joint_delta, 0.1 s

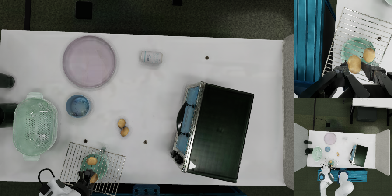R joints 37 -21 15 -169 10 145 -51, 195 230 157, -3 -2 -100, 100 8 -4, 34. Camera 504 28 935, 4 -2 -100, 2 -100 3

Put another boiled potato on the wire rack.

R519487511481520527516466
